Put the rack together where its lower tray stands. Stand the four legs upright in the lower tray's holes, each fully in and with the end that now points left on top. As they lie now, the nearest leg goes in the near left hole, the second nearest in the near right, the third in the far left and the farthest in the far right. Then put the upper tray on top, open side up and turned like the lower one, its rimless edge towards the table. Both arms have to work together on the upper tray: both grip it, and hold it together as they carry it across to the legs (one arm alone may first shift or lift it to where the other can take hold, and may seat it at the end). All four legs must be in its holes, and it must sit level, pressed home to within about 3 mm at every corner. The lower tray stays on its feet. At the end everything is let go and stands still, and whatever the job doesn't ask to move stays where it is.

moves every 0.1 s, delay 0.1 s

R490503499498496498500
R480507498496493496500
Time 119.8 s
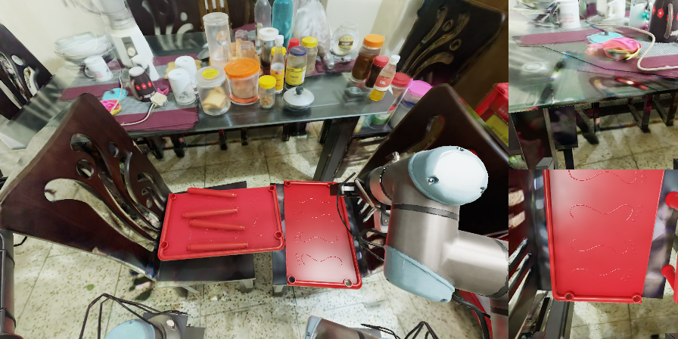C553 R562631328503589545400501504088 L323622345505552586600502493087

R459514495492485492493
R442519494489479489493
R426524492485473486488
R414528490483469484488
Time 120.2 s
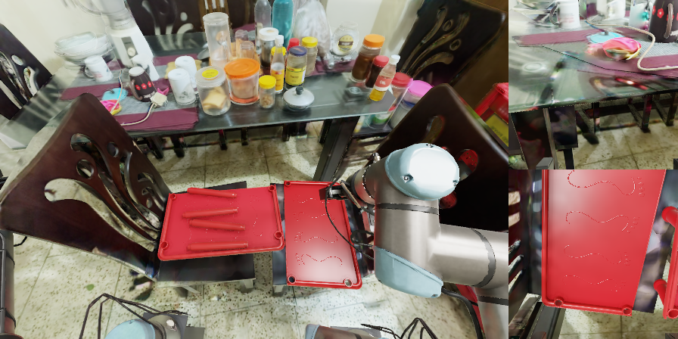C553 R554634327503592540400506493085 L323622345505552586600502493087

R407530489482467483489
R403532488481465482490
R401532488481464481488
R400533488481464481490
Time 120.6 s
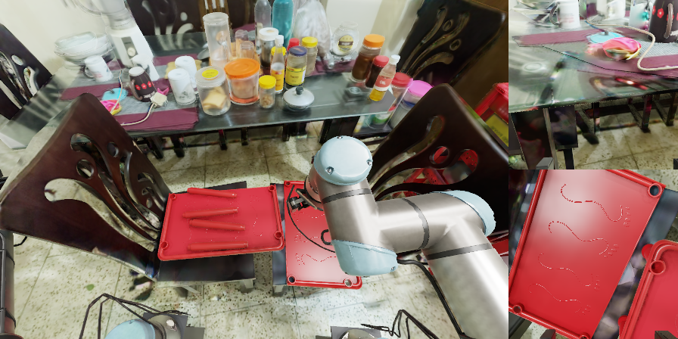C553 R533641325507596527407516466074 L323622345505552586600502493087

R400533487481464481488
R400533487481464481489
R400533487481464481489
R400533488481463481490
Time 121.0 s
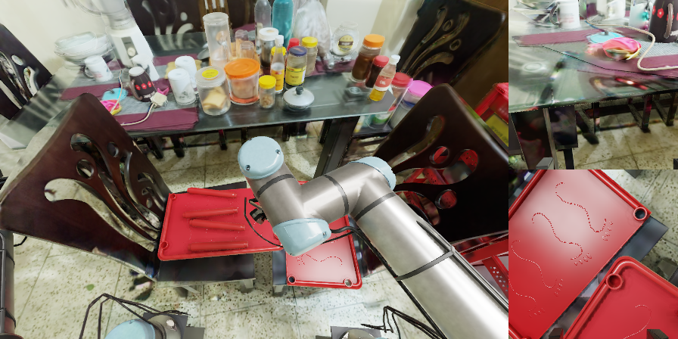C553 R509649323516598514425521437063 L323622345505552586600502493087

R400533488480463481489
R400534488480463481490
R400534488480464481488
R400534488480464481489
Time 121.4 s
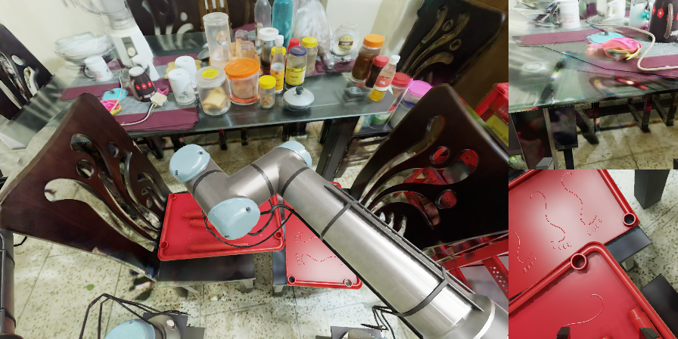C553 R485657320528596505451518415053 L323622345505552586600502493087

R403533488481465482489
R406532489482466482490
R420527490484471485492
R433523492487475487494
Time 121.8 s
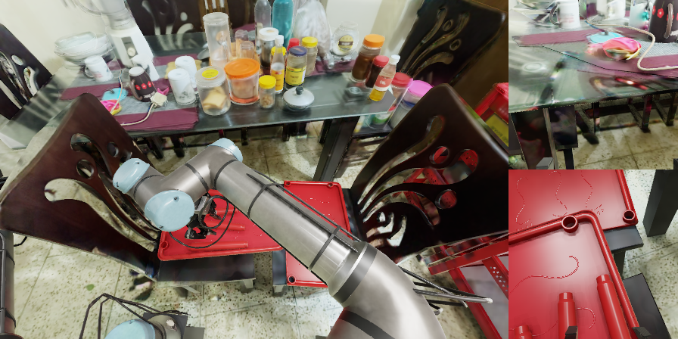C553 R462665318542591500480509402042 L323622345505552586600502493087

R455516494491483491500
R472510496494489495500
R485506498497494497500
R492503499498497499500
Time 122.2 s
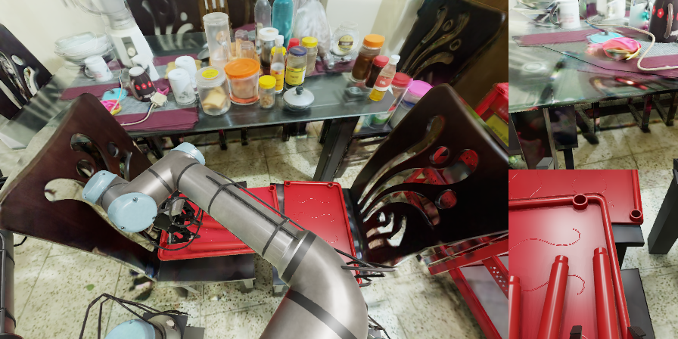C553 R449669316550587499497501400037 L323622345505552586600502493087

R496502499
R498501500
hold
hold
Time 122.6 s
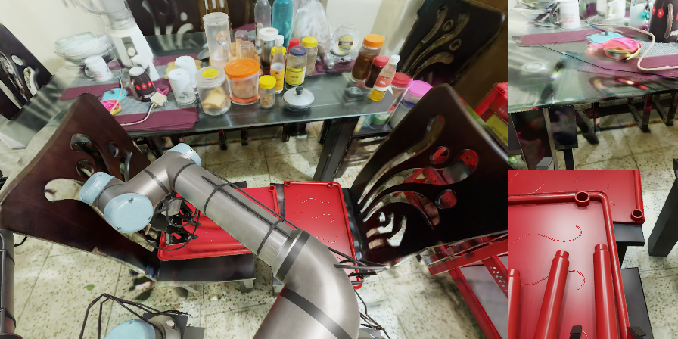C553 R448669316550587499499500400037 L323622345505552586600502493087

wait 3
R503509500
R507519500501499500500
R513538500501498500500
R518553501501496500500
R520561501501496500500
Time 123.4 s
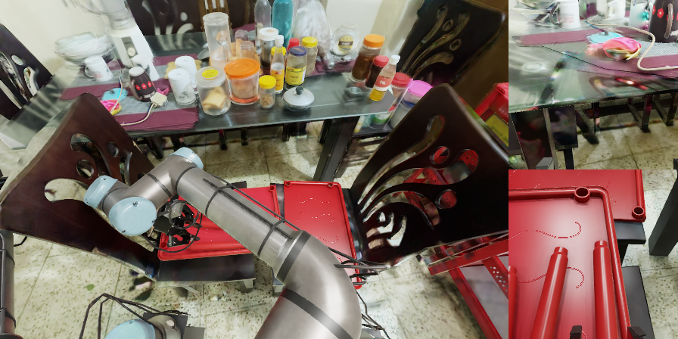C553 R449674316550587499500499400037 L323622345505552586600502493087

R520565501501496500500
R516556501
R511546501
R507536500
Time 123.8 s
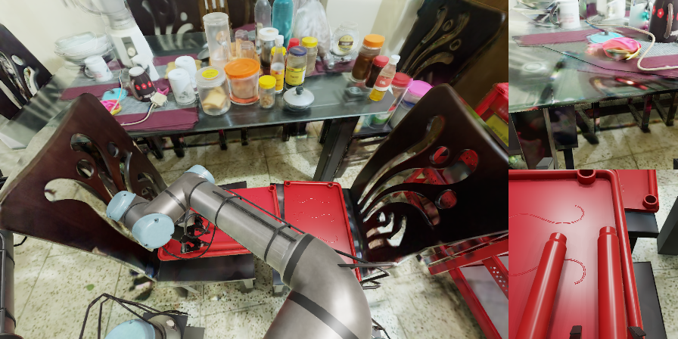C553 R453689316550586501503500400037 L323622345505552586600502493087

R504528500
R503525500
R502523501
R501518501
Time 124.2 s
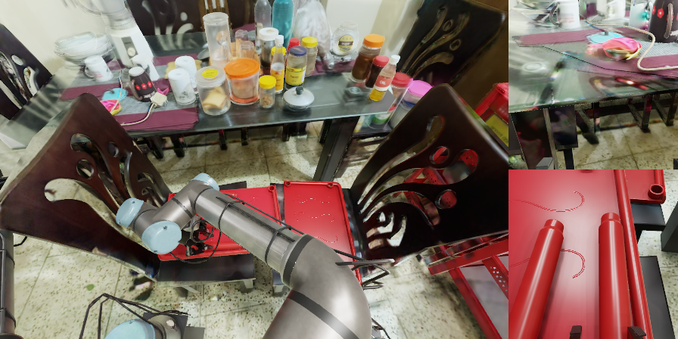C553 R454696316550587502504500400038 L323622345505552586600502493087

R500500500
R500500500
R500496499
R500492498
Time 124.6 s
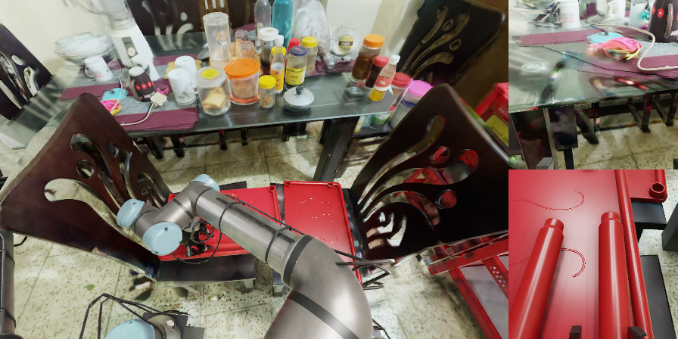C553 R454696316550587503504501400038 L323622345505552586600502493087

R500492498
R500493498
R500494499
R500496499
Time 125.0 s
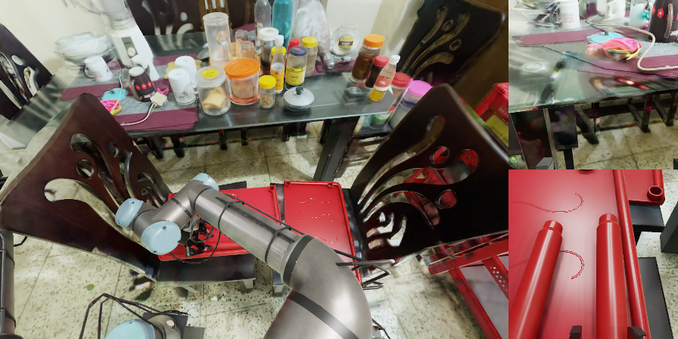C553 R454695316550586502504500400038 L323622345505552586600502493087

R500497499
R500497500
hold
hold
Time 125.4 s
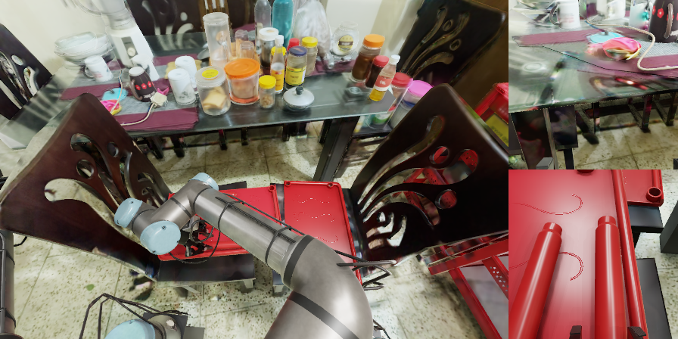C553 R454694316550586502504500400038 L323622345505552586600502493087

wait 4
R500498500
R500495500
R500485500500500501507
R500475500500500501507
R501468499500500500510
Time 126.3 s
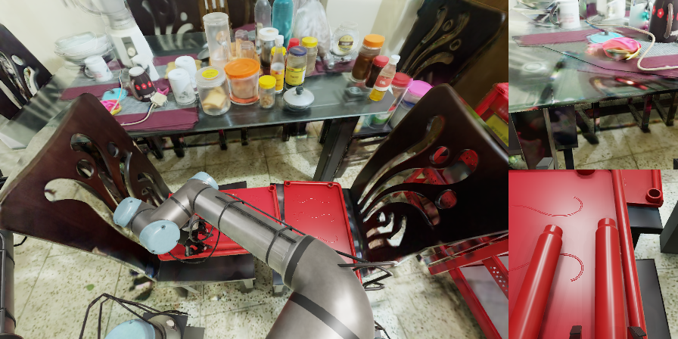C553 R454693316550587502504501400038 L323622345505552586600502493087

R502463498499500500510
R502471498499500500505
R501480499
R501488499
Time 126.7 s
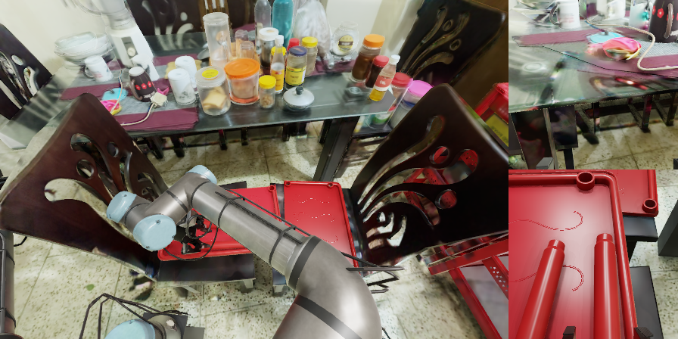C553 R454685315550587502504500400047 L323622345505552586600502493087

R500494500
R500497500
hold
hold
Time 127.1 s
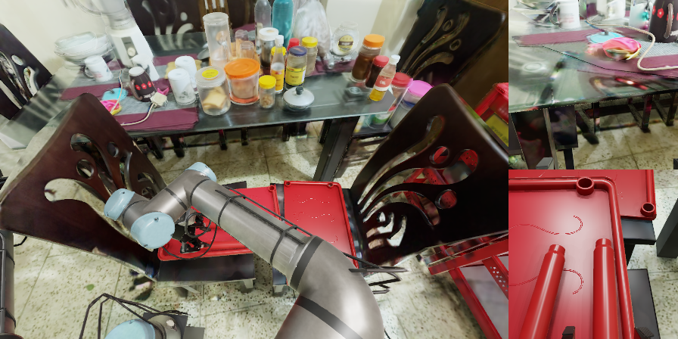C553 R454683315550587502504500400048 L323622345505552586600502493087

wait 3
R500509502500500500494
R501518503500500500494
R501530505500500500490
R501540505500500499490
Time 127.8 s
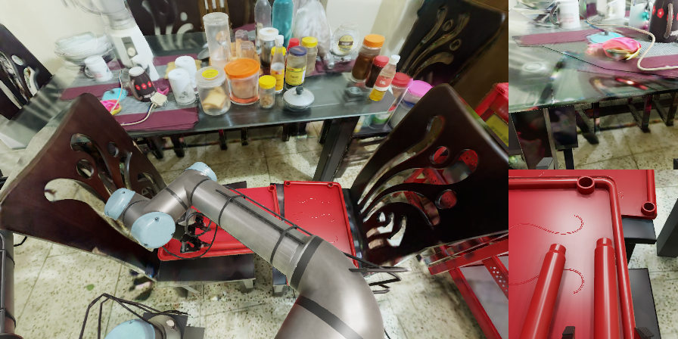C553 R454684316549587502504500400045 L323622345505552586600502493087

R501540504500500499494
R501537503
R501531502
R501527501
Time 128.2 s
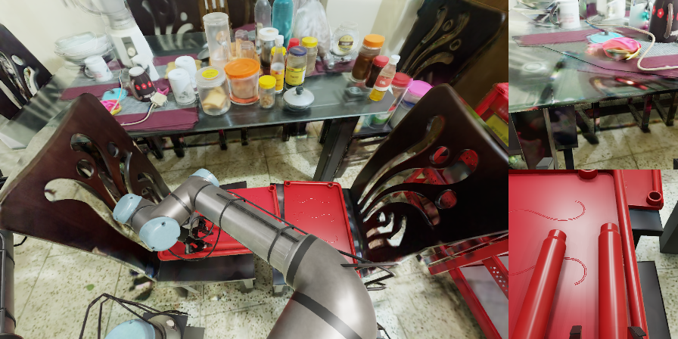C553 R455692317550587502503500400038 L323622345505552586600502493087

R501524501
R500523500
R500519500
R500517500
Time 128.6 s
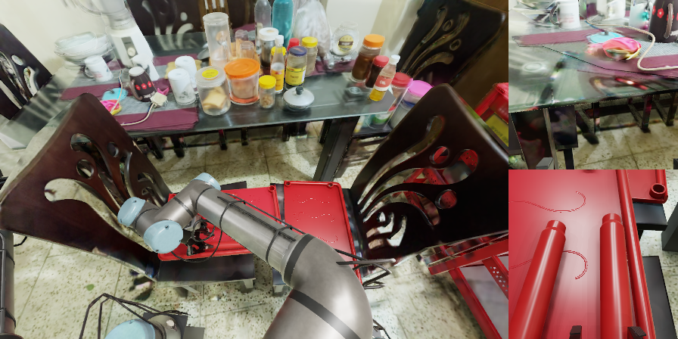C553 R455696317549587502504500400038 L323622345505552586600502493087

R500500500500500500500
R500500500
R500496499
R500492498
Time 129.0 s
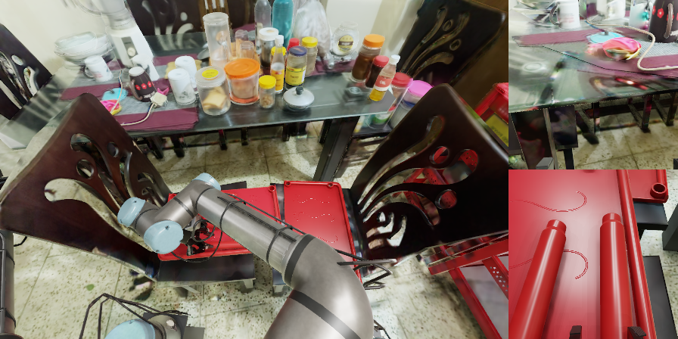C553 R455696317549587502504501400038 L323622345505552586600502493087

R500492497
R500493498
R499494498
R499497499
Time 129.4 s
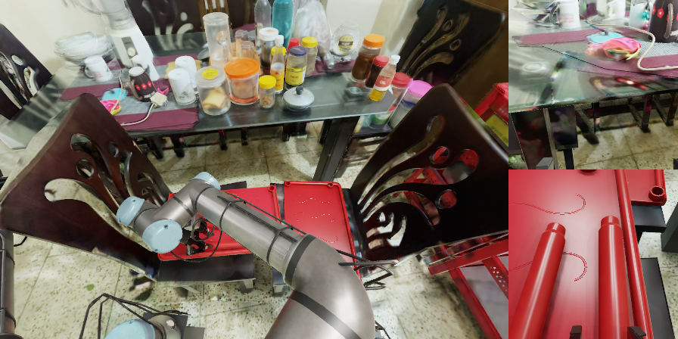C553 R455694317549587502504500400038 L323622345505552586600502493087

R499498499
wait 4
R500498500
R500495500
R501485500500500500507
R501475500500500500507
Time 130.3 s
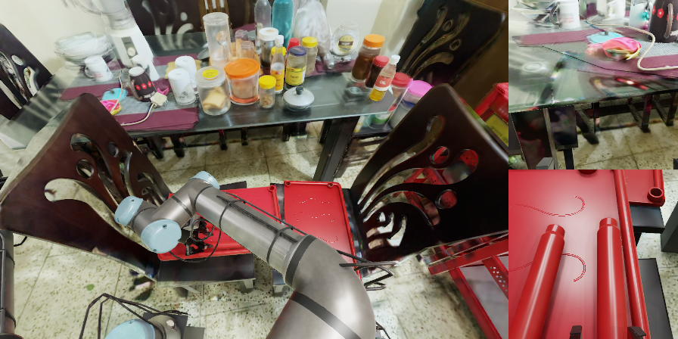C553 R454693316549587502504500400038 L323622345505552586600502493087

R501468499500500500511
R501464497499500499511
R501472497499500499505
R501481498
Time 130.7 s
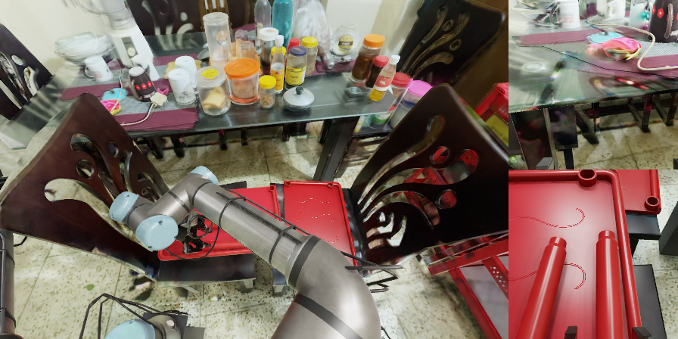C553 R455686316550587502504500400046 L323622345505552586600502493087

R501489499
R501495500
R500497500
hold
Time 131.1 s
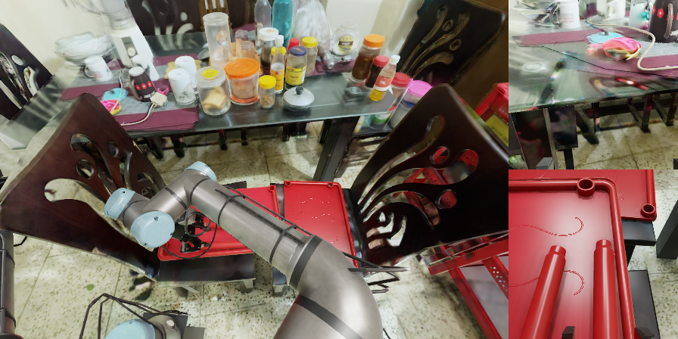C553 R455683316550587501504500400048 L323622345505552586600502493087

hold
hold
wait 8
R501510501500500500494
R501519503500500500494
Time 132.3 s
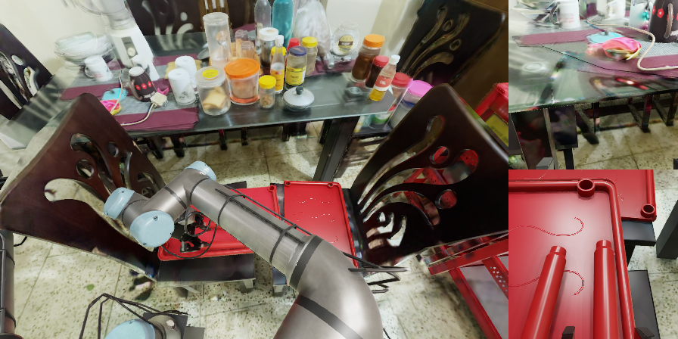C553 R455682316550587502504500400048 L323622345505552586600502493087

R501530504500500500490
R500539505500501500490
R500538505500500500494
R500534504500500500495
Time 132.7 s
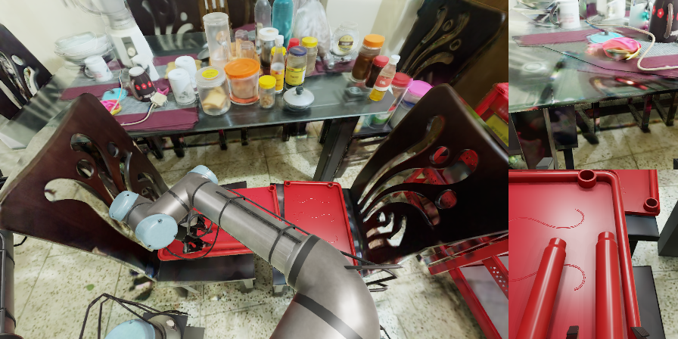C553 R455688316550587501504500400041 L323622345505552586600502493087

R500529502
R500525501
R501522501
R501520501
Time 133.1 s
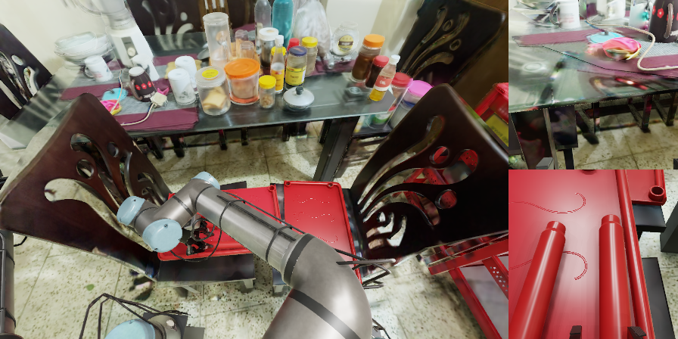C553 R455696317550587501504500400038 L323622345505552586600502493087

R501517501
R500500500
hold
R500496499
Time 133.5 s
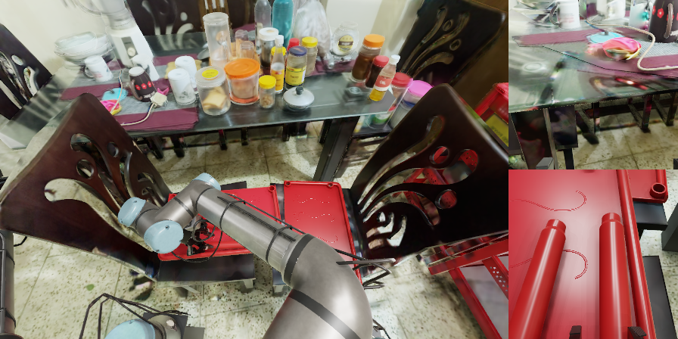C553 R455696317549587502504500400038 L323622345505552586600502493087

R500491498
R499491498
R499491498
R499493498
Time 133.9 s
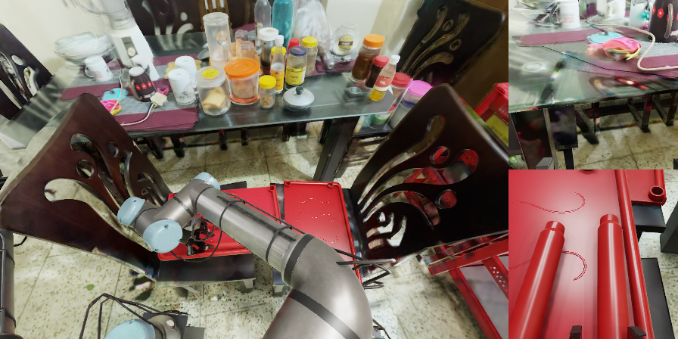C553 R455695316550587501504499400038 L323622345505552586600502493087

R499494499
R499495499
R499496500
R499497500
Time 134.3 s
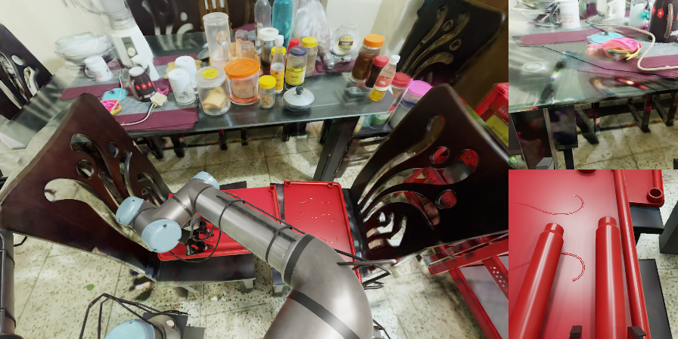C553 R455694316550587501504499400038 L323622345505552586600502493087

R499498500
hold
hold
hold
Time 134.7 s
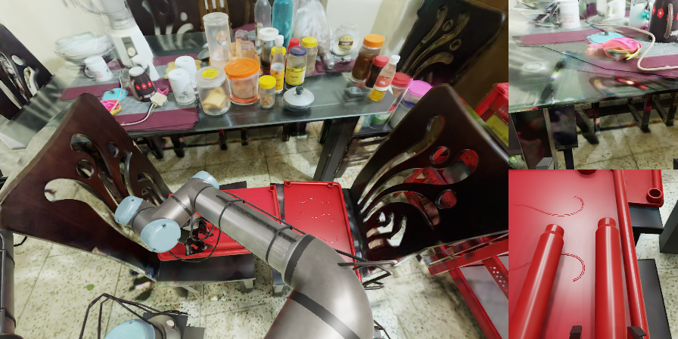C553 R454693316550587501504500400038 L323622345505552586600502493087

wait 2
R501498500
R501495500
R501485500500500501507
R501476500500500501507
R501469500500500500510
R502464500500500500510
R502472500500500499505
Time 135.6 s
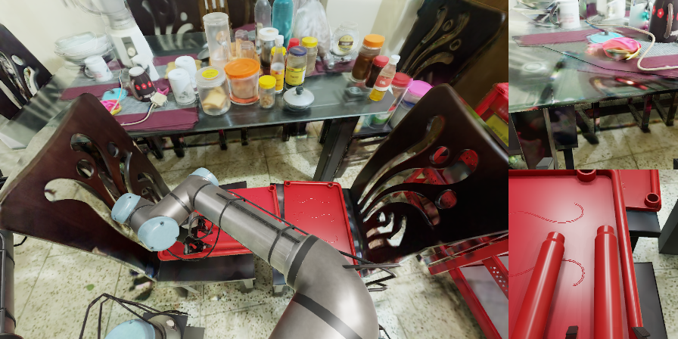C553 R454689316549587502504500400044 L323622345505552586600502493087

R502480500
R501488500
R501494500
R500497500
